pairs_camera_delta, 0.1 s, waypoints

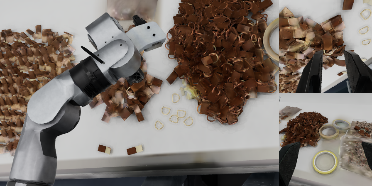R 281 81 433, -14 -84 53, 89 -34 -30, 82. L -4 -42 706, 28 32 90, 51 75 -42, 27. Camera 707, -42 -17 -89

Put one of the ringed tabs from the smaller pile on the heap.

R: position x=+0 y=+0 z=+0 | L: position x=-18 y=+13 z=+16 rotation rx=-4.4 ry=-3.2 rz=-3.3 grip=+1
